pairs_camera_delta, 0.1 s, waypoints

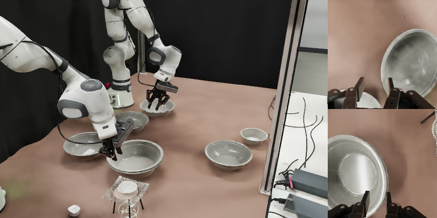R -189 183 1258, 14 76 64, -47 62 -63, 31. L -60 -9 1759, -36 89 28, -87 -22 -44, 45. Camera 860, 0 -90 -43

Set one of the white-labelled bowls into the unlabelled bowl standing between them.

R: position x=+0 y=+0 z=+0 rotation rx=+0.3 ry=+0.1 rz=+0.2 | L: position x=+10 y=-11 z=+10 rotation rx=-0.4 ry=-4.0 rz=-0.2 grip=-1
